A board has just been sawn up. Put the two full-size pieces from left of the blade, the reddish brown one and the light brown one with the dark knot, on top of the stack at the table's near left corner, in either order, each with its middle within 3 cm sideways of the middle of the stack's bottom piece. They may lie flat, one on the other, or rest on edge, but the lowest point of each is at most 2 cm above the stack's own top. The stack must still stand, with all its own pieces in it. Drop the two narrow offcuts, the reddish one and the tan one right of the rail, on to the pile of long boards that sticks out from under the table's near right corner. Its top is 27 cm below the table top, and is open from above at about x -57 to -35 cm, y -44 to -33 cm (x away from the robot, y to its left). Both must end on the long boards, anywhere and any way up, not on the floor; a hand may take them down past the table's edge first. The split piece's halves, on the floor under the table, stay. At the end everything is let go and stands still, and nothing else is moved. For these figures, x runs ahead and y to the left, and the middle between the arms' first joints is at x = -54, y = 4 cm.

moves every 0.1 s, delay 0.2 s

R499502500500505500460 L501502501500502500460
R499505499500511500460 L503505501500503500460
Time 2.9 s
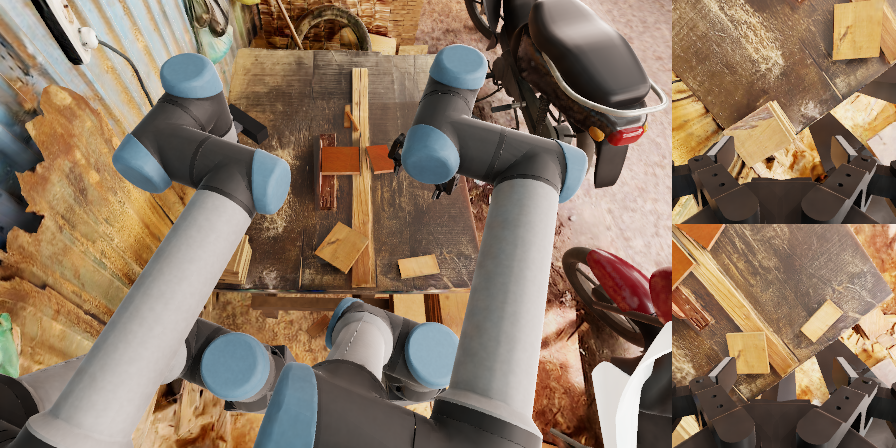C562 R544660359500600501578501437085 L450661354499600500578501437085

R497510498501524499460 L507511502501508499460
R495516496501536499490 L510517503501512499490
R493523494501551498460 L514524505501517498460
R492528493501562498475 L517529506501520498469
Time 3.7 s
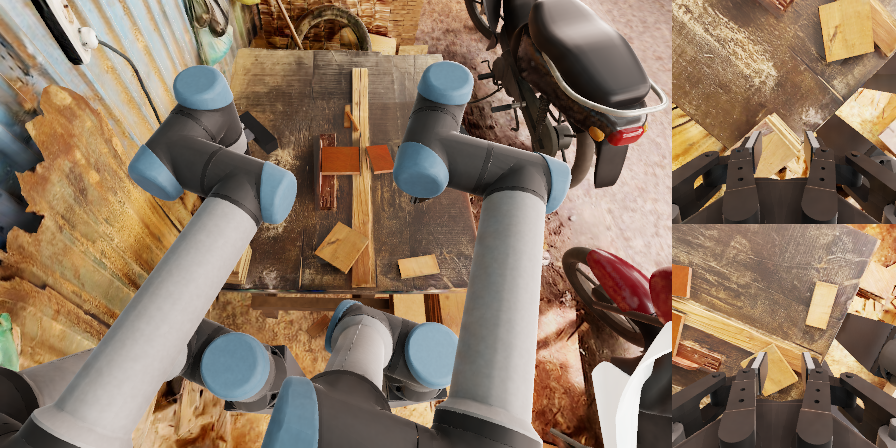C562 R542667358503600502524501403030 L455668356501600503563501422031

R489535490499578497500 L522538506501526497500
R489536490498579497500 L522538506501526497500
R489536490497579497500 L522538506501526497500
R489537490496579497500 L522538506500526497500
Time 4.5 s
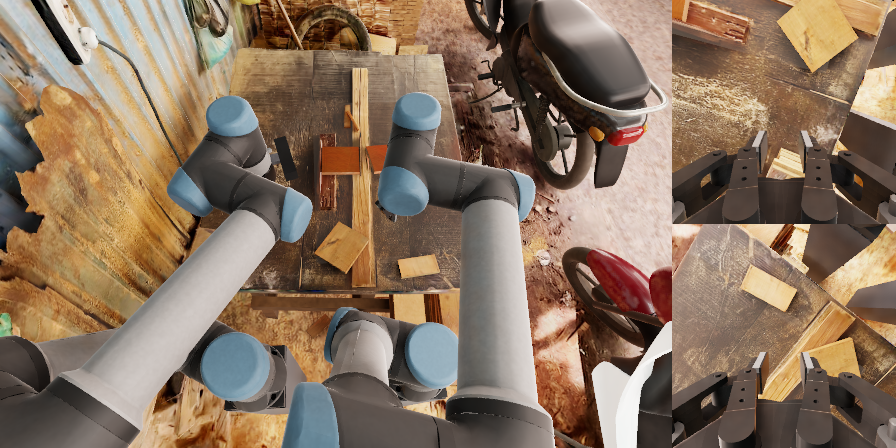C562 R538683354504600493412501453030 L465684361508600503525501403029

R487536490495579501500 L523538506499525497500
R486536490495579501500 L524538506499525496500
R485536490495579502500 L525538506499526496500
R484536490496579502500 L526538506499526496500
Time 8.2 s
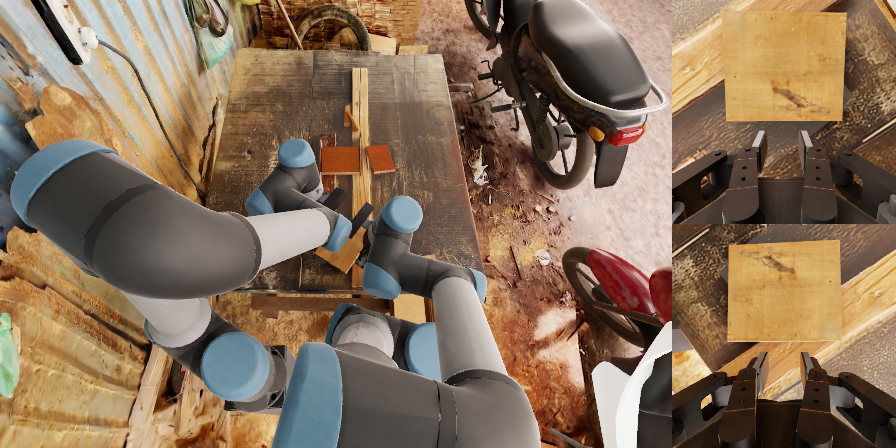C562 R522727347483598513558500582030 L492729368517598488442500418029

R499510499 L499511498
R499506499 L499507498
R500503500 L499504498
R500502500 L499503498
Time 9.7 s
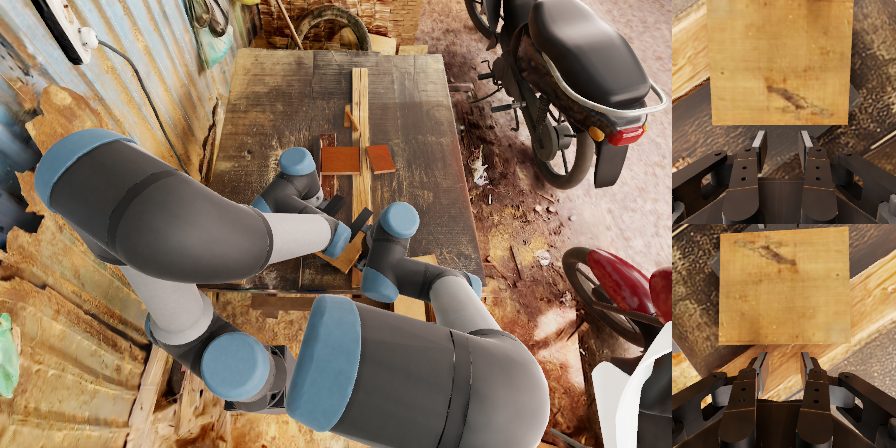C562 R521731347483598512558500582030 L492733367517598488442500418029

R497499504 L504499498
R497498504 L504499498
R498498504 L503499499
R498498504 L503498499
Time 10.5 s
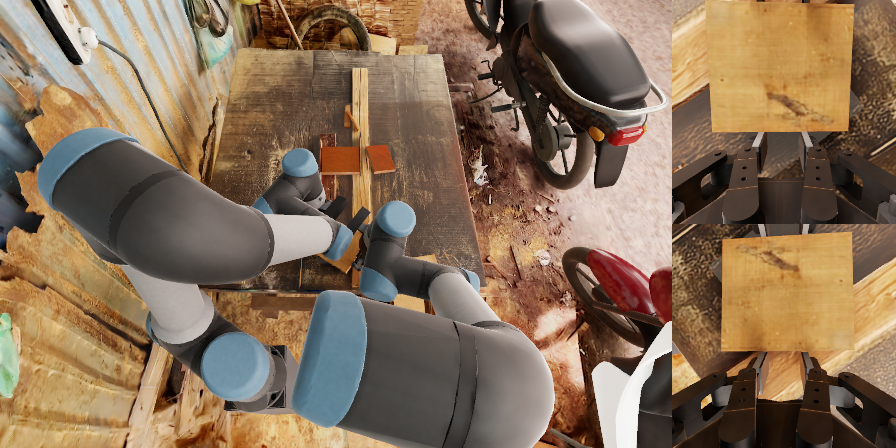C562 R520731347483598512558500582030 L493734366516598488442499418029

R498483504 L504484499
R498476505 L504476499
R498466505 L504466499
R499457505 L505457500
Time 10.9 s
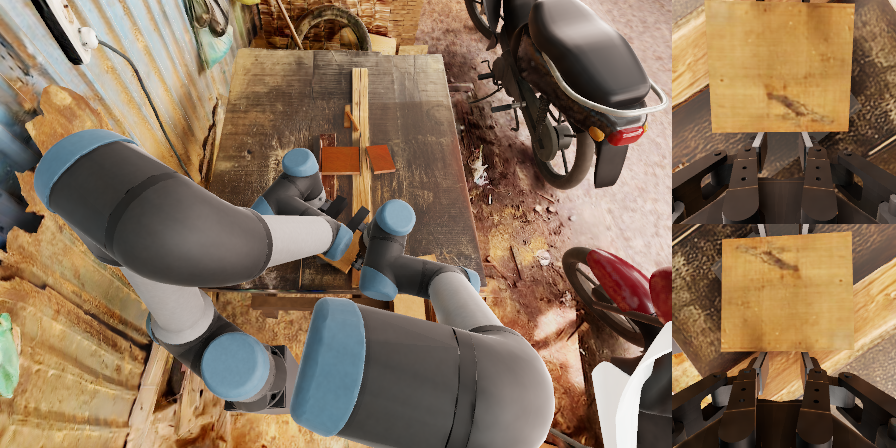C562 R520728347483598511558501582030 L493731366516598488443499418029

R499456504 L505456500
R499457504 L505457500
R498467504 L505468499
R498477504 L505477499
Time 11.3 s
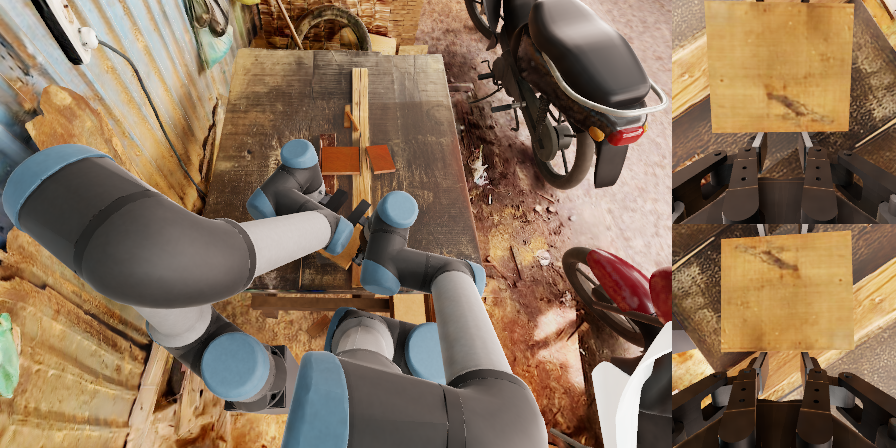C562 R520719347483598511558501582030 L493722366516598488443499418029

R498485504 L505485499
R499490504 L505491500
R499493504 L505493500
R499494504 L505495500
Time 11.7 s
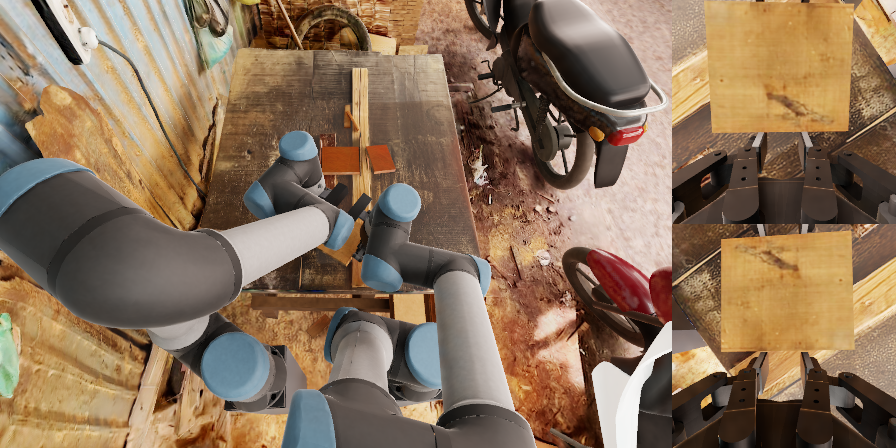C562 R520716347483598511558501582030 L493719366516598488443499418029

R499495504 L505495500
R499496504 L505496500
R498496504 L505496500
R495494505501497501500 L501494498500497499500
R492493506501494501500 L497492496500495499500
R484489508501487501500 L485487491500488499500
R477485509501481502500 L475484487500482499500
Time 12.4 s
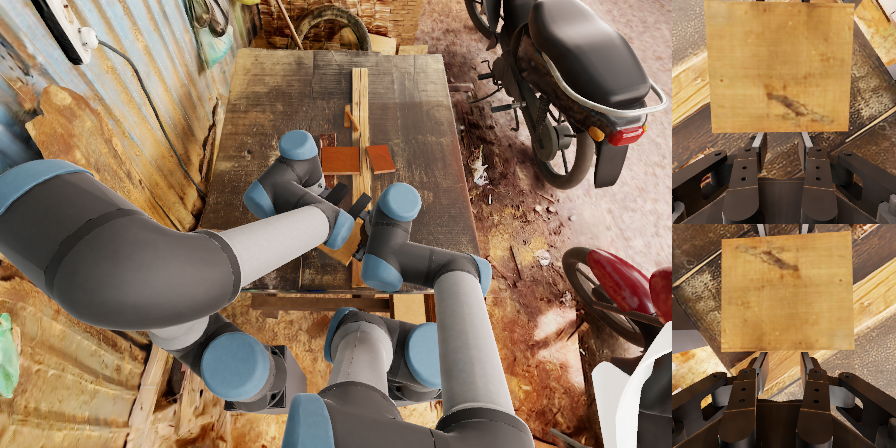C562 R519715348483598511557501582030 L493718366516598488444499417029

R467481511501474503500 L463479481500474500500
R459477513501468503500 L454475477500468500500
R453475514501464504500 L449472474500464501500
R448474515500461504500 L446471472500462501500
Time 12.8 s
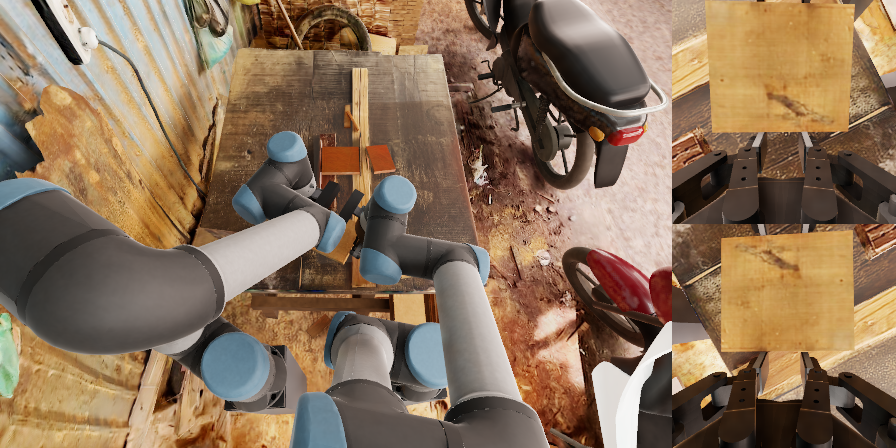C562 R515713349481598508543501590030 L485715363516598491458499409029

R444474515500460504500 L446470471500461501500
R442474515499459504500 L446470471500460500500
R439476514499459504500 L448473471499460500500
R437478514499459504500 L449475471499459500500
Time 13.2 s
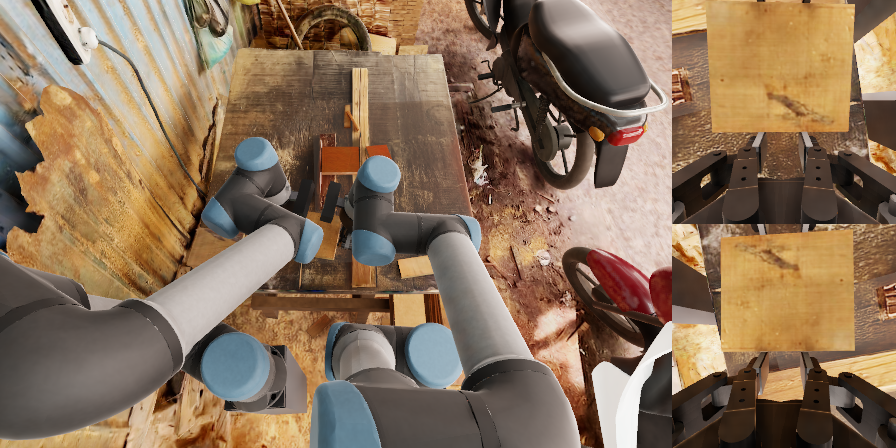C562 R503707353478598501512502599030 L471709356516599496489498401029

R435483513498459504500 L451480471499459500500
R433488512498459504500 L453484472499459500500
R431493511498459504500 L455488473499459500500
R429496510497459504500 L456491474499460500500
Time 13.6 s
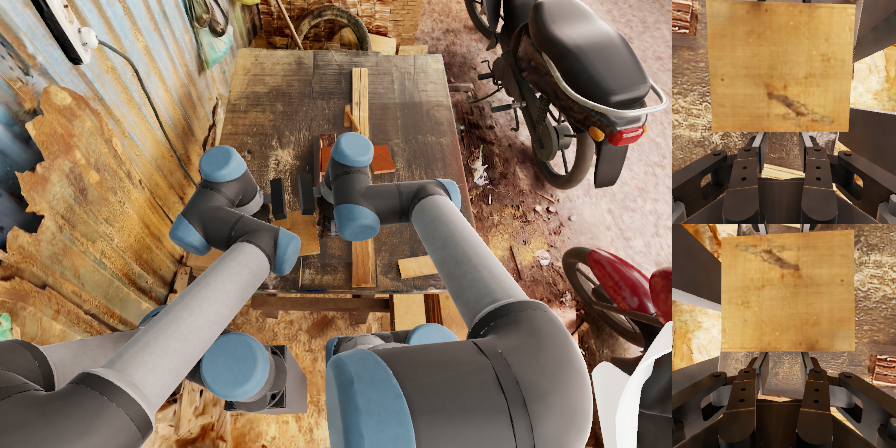C562 R490703356478597492478503597030 L458704349515599500523497403029

R428498508497459504500 L458492475499460500500
R426499507497459504500 L459493476499460500500
R424500505497459503500 L460494477500460500500
R423500503496459503500 L461494478500459500500
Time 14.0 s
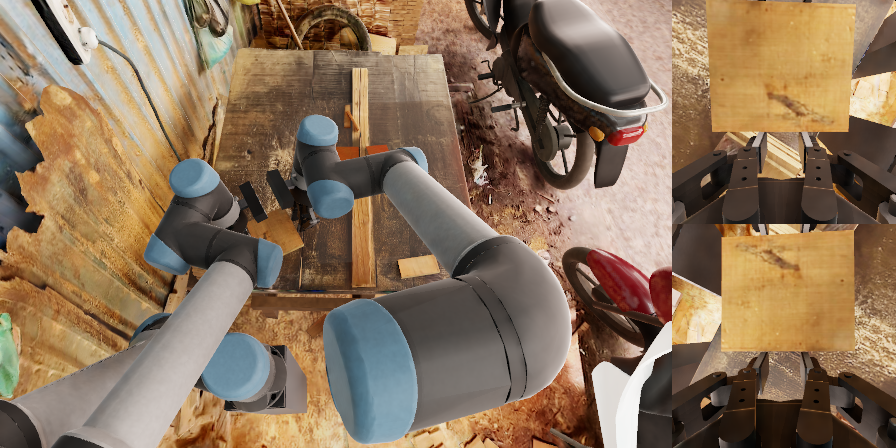C562 R474702360481597483447504584030 L447702342513599503554496416029

R422501501496459502500 L462494480500459500500
R422501500496459502500 L463494481499459500500
R421502497496459501500 L464494484499459499500
R420502496496459501500 L465494485499459499500
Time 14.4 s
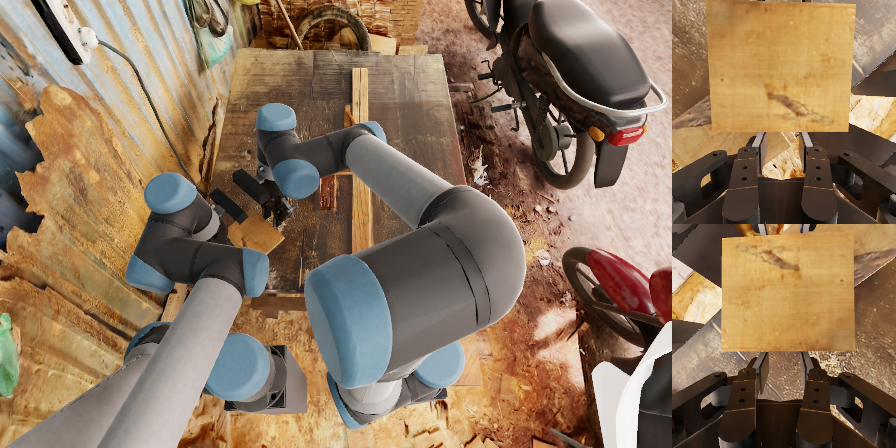C562 R455702362487596475419505558030 L435702336510599506582495442029

R424505494496461500500 L467497488500462499500
R428507492496463500500 L469500490500464499500
R441513491496470500500 L475506493501471499500
R452518490497476500500 L480511496501476500500
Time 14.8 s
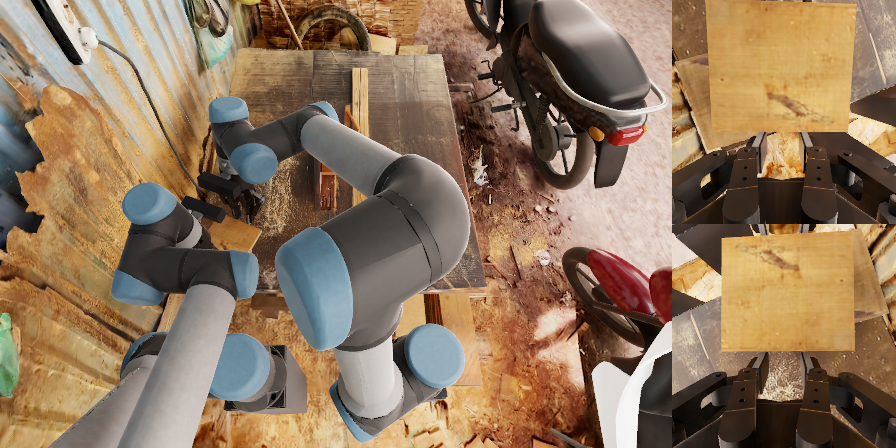C562 R437703363496595471405505529030 L427702332508599507596494472029

R467522491497483500500 L487515500501484500500
R479525492498489500500 L492519502501490500500
R488523492498494500500 L496517504502495500500
R493520493498497500500 L498515504502497500500
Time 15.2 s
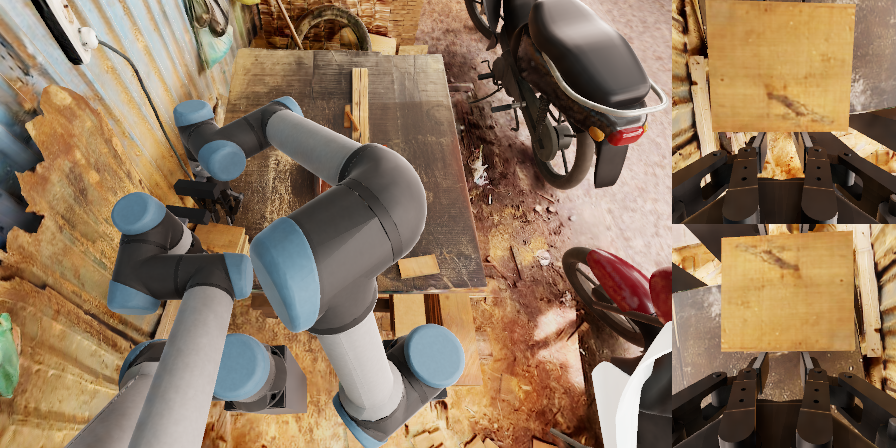C562 R429707362501595469401506515030 L424706330507600507599494486029

R496515493 L499510505
R497512493 L499506505
R498508493 L499502505
R498506493 L499500505
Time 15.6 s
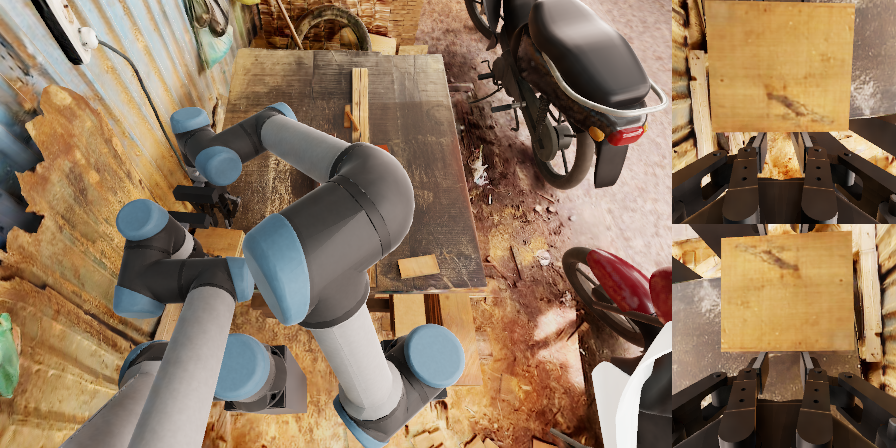C562 R427711362501595469401506513030 L423710330507600507599494488029

R498504492 L499498505
R498503492 L500497504
R499503492 L500497504
R499503492 L500497504
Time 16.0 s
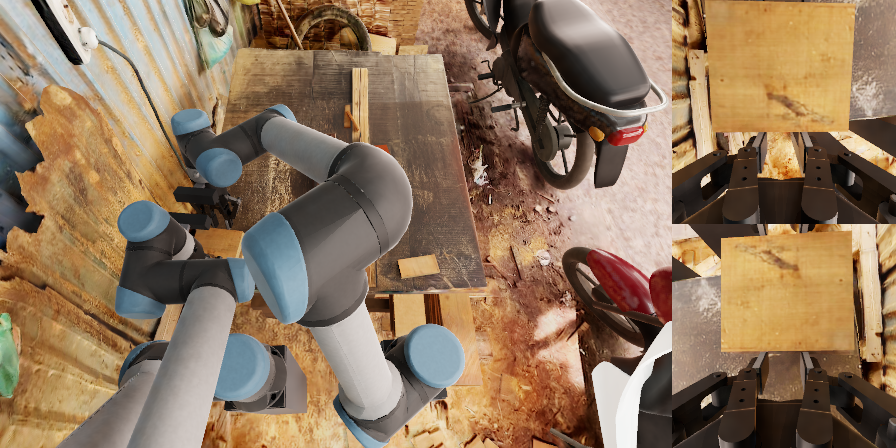C562 R427711362501595469401506512030 L423711330507600507599494489029

R499502493 L500496505
R499502493 L500496505
R498502493 L500496505
R499502494 L500496504
R499502495 L499496503
R499501499 L499496500
R500500502 L499496497
R500494506 L498492494
R501489510 L498488490
R501481512 L498481489
R501475512 L498476490
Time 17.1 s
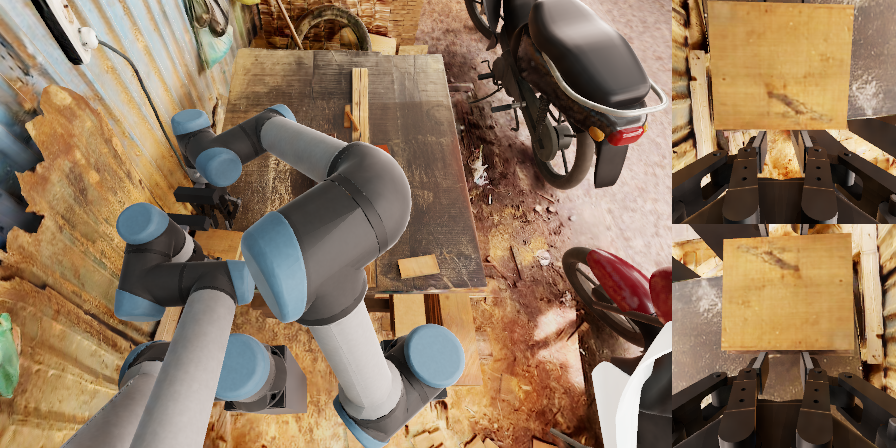C562 R427711363502595468401506512030 L423710329507599508599494489029

R501474510 L499474493
R501474508 L499474495
R500479506 L499480497
R500484504 L499485499
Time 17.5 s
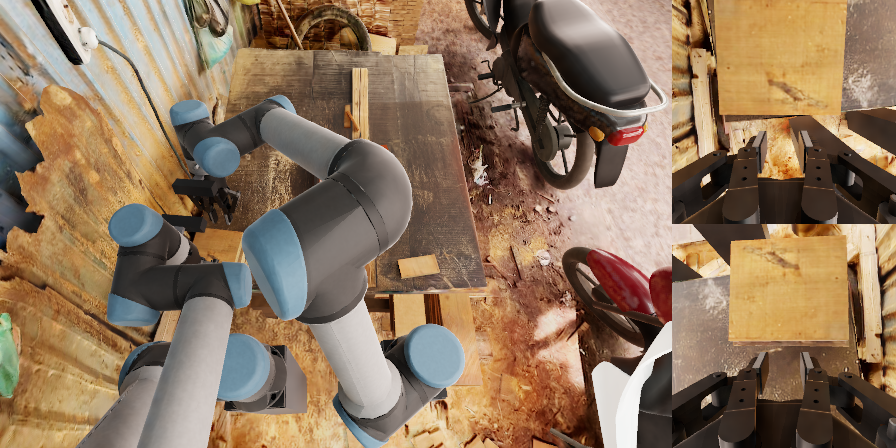C562 R427707365502594467401506512030 L423705326507599508599494489029

R500489503 L499490500
R500492503 L499493500
R500494503 L499495501
R500494503 L499496501
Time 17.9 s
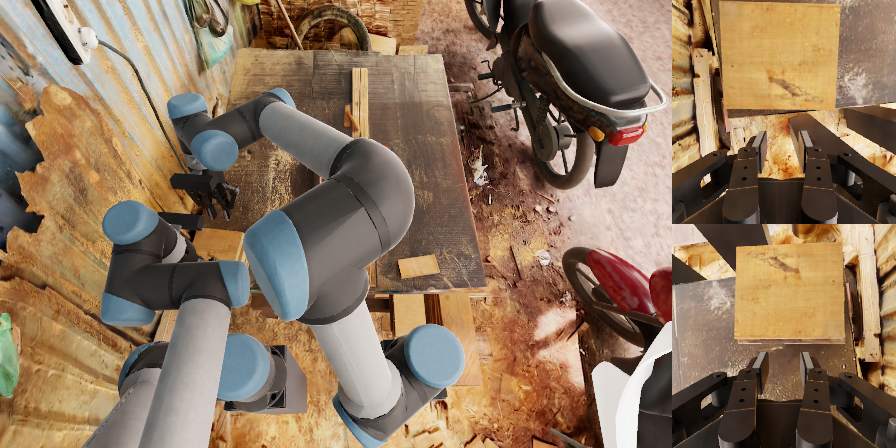C562 R427704365502594467401506512030 L423702326507599508599494489029

R500495502 L500497501
R500496502 L500498501
R500498501
hold
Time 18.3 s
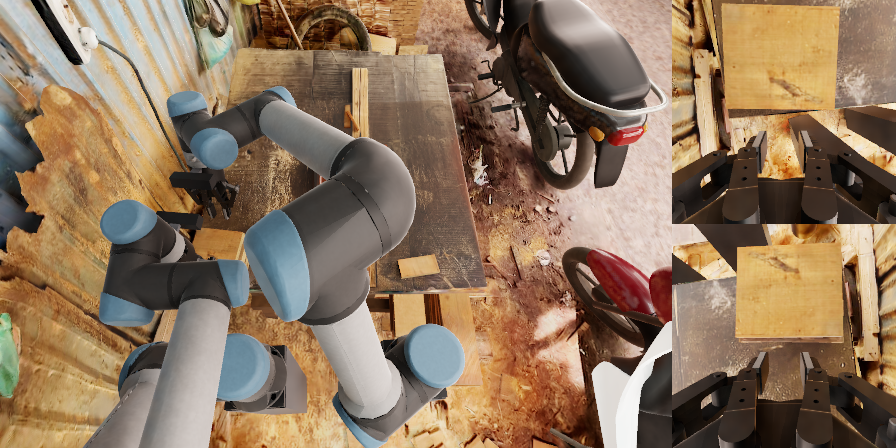C562 R427703366502595468401506512030 L422702326507599509599494489029

hold
hold
hold
R505501505500500500470 L505500505500500499470
R511501510501499501470 L510500511500500498470
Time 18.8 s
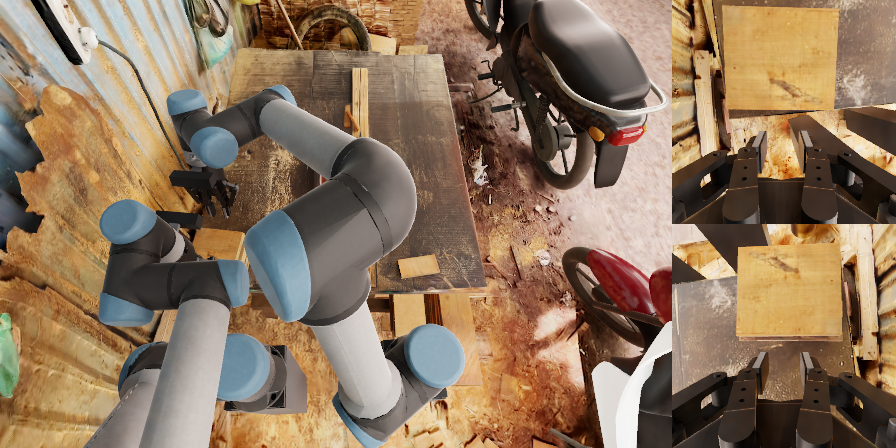C562 R428702366502595468401506512030 L422701326507599509599494489029

R524500525502499503470 L523499526500499497470
R537499537502498505490 L534499539500499496490
R552499553503497507485 L548498555501498494481
R564498565504497509500 L559497567501497493495
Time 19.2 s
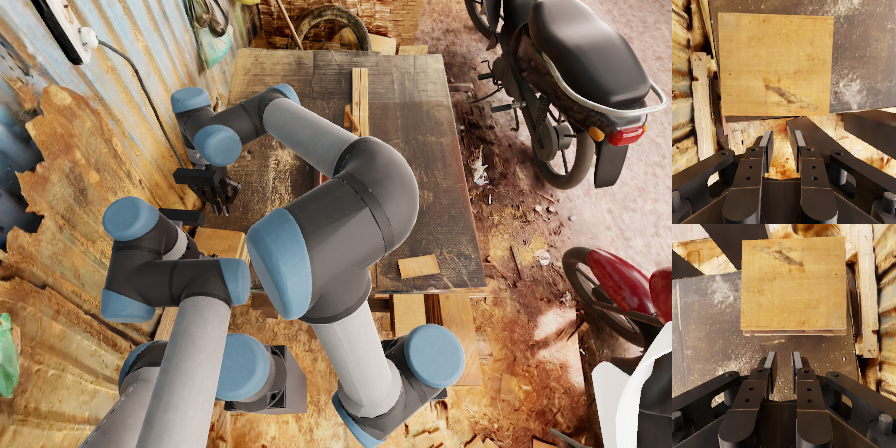C562 R431702370500595469401504511001 L426701330508599509599492489005

R572498573505497510500 L567497576501497492500
R577498578505497511500 L572497581501496491500
R579498580505497512499 L575497584501496491500
R580497581505497512499 L576497585501496491499
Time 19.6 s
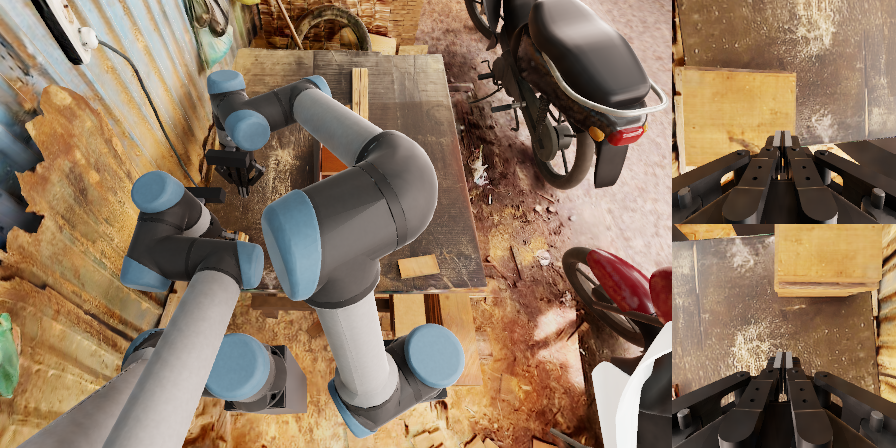C562 R446701386494596472400496509001 L439700346514598511599487492001

R580499581505497512499 L577500585501496491499
R579501581505497512499 L577502584501497491499
R576508580504497512499 L577508583501497491499
R573514579504497512499 L578514582502497492499
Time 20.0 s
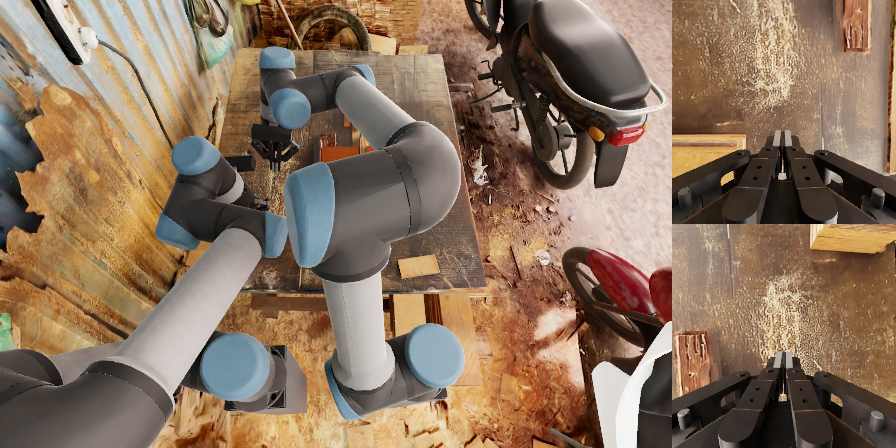C562 R465700406485596476401486506001 L457699367521597512598479495001

R570523578504497511499 L578523581502496492499
R567529577504497511499 L579529580502496492499
R565534576503497511499 L580535579502496492499
R563537576503498511499 L580538578501496492499
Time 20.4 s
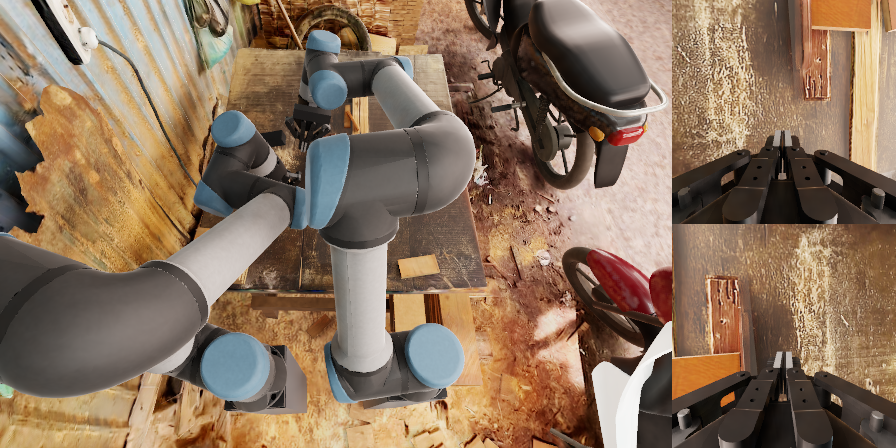C562 R483703424476595479403476503001 L476702386528595515596473498001

R558537570503498510499 L575537572501497492499
R554535565502498510499 L569535566501497493499
R543530551502499508499 L556529553501498494499
R534525540501499506499 L544524541501498496499
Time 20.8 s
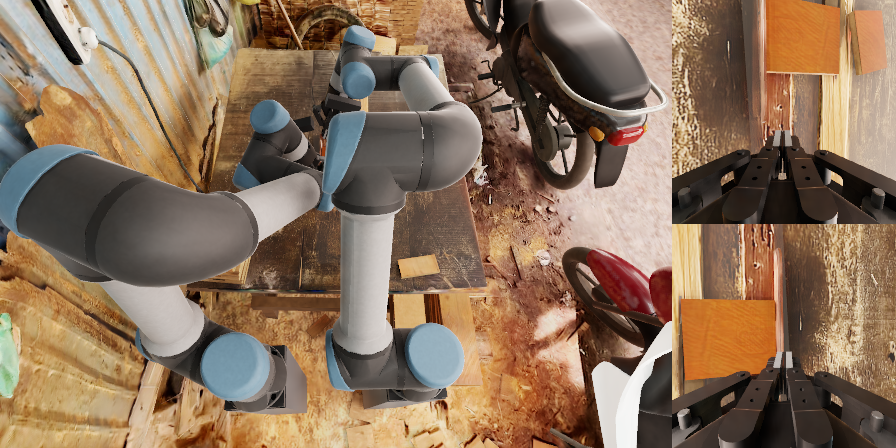C562 R498711442468593481405468500001 L494711405533593517594466501001

R522518526501499504499 L530517527
R513513515 L518511516
R507509508 L511507508
R503507503 L506505503
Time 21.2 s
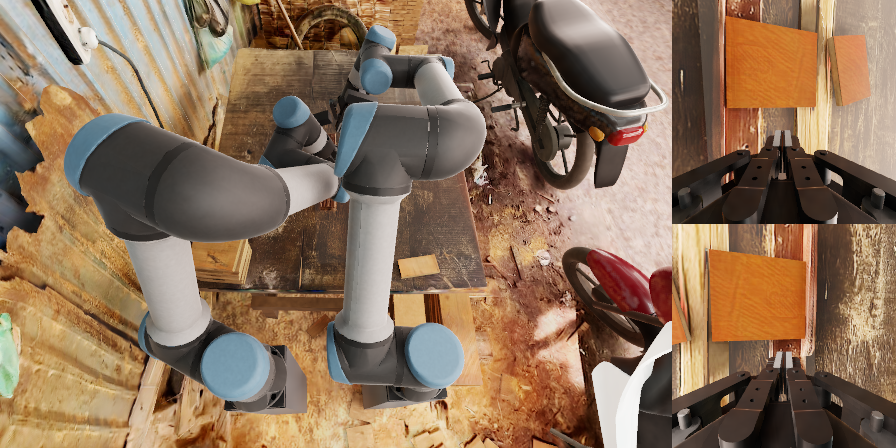C562 R505715451464592483407463498001 L504715414536591518593463502001

R502506501 L503503501
R501505500 L502503500
R500505500 L501502500
R500503500
